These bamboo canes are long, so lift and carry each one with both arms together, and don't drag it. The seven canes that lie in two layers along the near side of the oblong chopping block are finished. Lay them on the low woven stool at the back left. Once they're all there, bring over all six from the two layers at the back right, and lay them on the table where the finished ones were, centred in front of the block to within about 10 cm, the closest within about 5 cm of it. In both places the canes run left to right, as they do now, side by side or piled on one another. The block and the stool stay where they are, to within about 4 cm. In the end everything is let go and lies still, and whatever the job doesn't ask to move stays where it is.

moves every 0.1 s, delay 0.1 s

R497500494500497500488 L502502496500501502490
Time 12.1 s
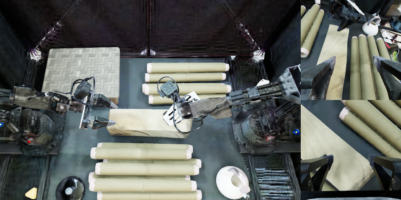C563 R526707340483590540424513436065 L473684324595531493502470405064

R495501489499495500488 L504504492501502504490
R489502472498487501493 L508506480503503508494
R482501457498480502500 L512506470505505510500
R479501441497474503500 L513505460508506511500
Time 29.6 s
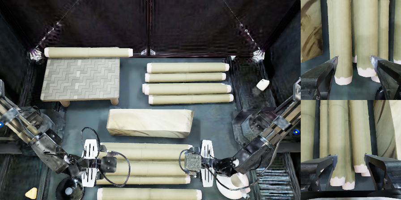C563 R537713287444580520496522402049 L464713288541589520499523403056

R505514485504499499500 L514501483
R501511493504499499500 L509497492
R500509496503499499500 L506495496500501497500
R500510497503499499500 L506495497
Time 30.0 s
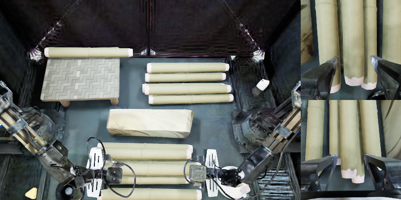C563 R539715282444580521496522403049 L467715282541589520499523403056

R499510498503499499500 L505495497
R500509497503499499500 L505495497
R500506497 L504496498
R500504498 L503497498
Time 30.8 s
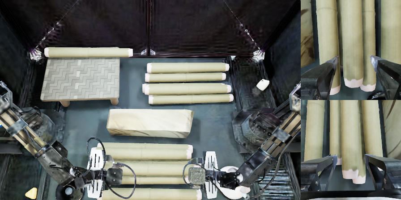C563 R539717281445580522497525403049 L469714282543588520498523403056

hold
R500505501 L499505501
R500510503 L500510502
R501519505 L499519505
R502526509 L497527509
R502524510 L497526510
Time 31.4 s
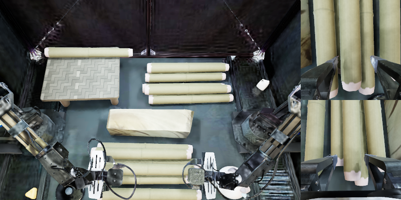C563 R539721281444580521497524403049 L469718281544588518498522402056

R502520511 L497521511
R502516510 L498517511
R502513510 L498514511
R503510509 L497511509
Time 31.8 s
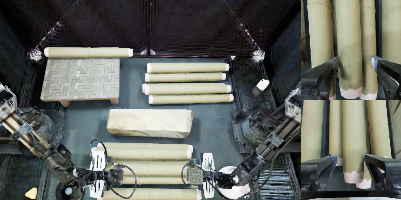C563 R539726282443580521498524403049 L469722282545587518497522402056

R503507508 L496510508
R503505507 L496509508501498502500
R502504507 L496508508501498502500
R502504507 L496506507
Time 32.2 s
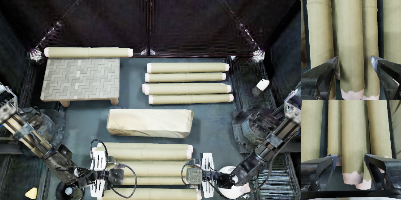C563 R539727282444580521498524403049 L470723282545587519498522402056

R502503506 L496506507
R502502504 L497504506
R501501502 L499502503
L500501502
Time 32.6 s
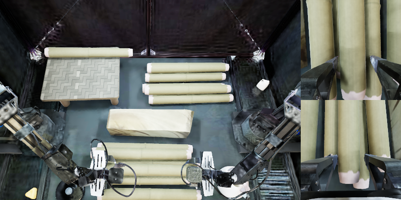C563 R539728283444580522497525403049 L469725283543588519498523403056

hold
hold
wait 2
R500499500500499500480 L500500500500500500474
R500500500500499500480 L500500500500500500474
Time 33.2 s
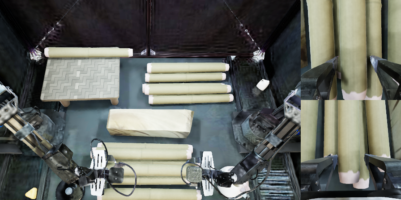C563 R540728284445580522497525403042 L469725284543588520498523403048

R500500500500500500488 L500500500500501500482
R500499499500500500488 L500500500500501500482
R500499500500499500488 L500500500500501500481
R500495500 L500495500
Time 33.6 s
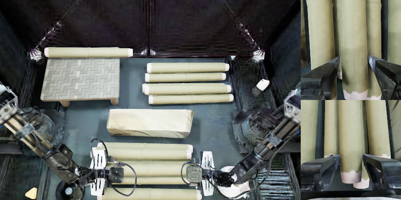C563 R540728284445580522497525403042 L469725284543588520498523403049

R500491500 L500491500
R499477500 L499477501
R498465500 L499463500
R492457510 L494455511
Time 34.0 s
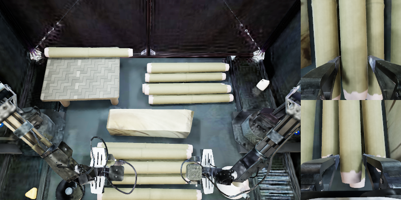C563 R539722286445580523497526403042 L468720286542588521498524403049

R487455521 L488453522499500499490
R479458540500499501490 L480456540
R475462552 L475460552500500499490
R471468561 L470466561
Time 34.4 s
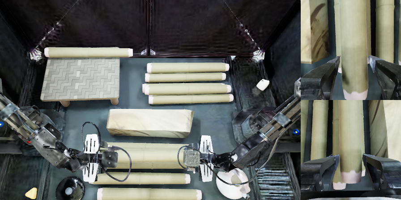C563 R534710296445580523498526404042 L463708296542588521499524403049

R469472563500499501490 L468471563500500499490
R467477565 L466476564501499499490
R465478564500498500490 L466479564
R463481564 L464482565
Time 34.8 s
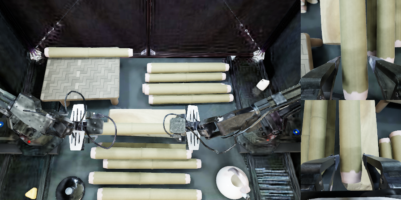C563 R521700324445580523500528404042 L450697322543587523500526403049

R462484564500499500490 L462485565501499500490
R463487558 L464488559
R465489552 L466491553501498501490
R468492545499500500490 L469493548
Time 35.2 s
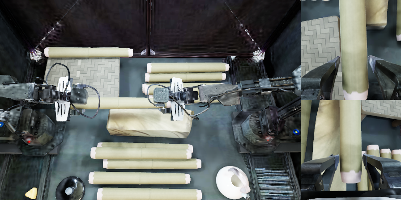C563 R508694346444579524501530404043 L437691344544586525500528404049

R470493542 L471494545
R471494540498500500490 L471495544500497501490
R471494541499499500490 L471494544500497500490
R468494546 L469493549501496500490
